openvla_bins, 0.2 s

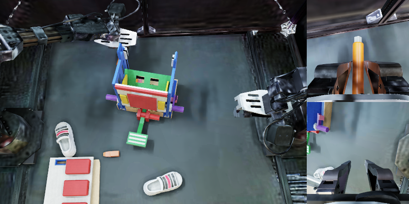R 257 31 694, -28 38 88, 96 5 29, 29. L -112 -218 937, 21 -2 98, 97 12 -21, 19. Camera 837, -1 -39 -92

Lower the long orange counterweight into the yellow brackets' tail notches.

128 128 128 128 128 128 123 144 119 113 108 138 144 0
